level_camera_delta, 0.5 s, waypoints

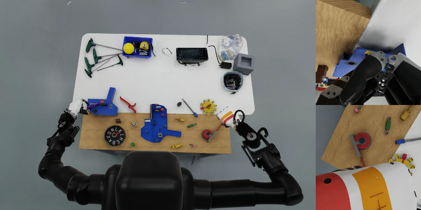R 352 1122 250, -19 98 -10, -47 0 89, 21, tips -40 129 184, -44 173 202, -46 125 145, -65 132 133, -87 137 128. L -425 1250 372, 59 77 25, -38 -1 92, 24, tips 36 107 196, 39 167 208, 41 119 149, 61 124 139, 84 127 136. Camera 1306, 0 96 29, 100 0 0

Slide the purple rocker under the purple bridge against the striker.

R500500500500500500506t500501500i500499500 L500500501499500500476t500506499i500493499
